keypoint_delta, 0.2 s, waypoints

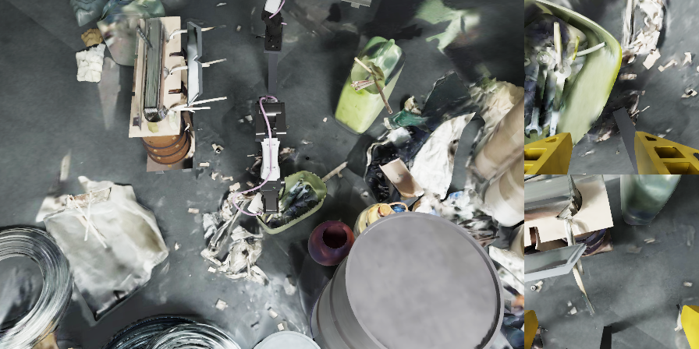R -224 1041 1457, -50 87 3, 9 1 100, 94. L 2 1479 659, -15 96 24, -88 -24 42, 42. Camera 1759, 0 89 45, 100 0 0

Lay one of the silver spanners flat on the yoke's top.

R500500500 L557538537515507493497501479
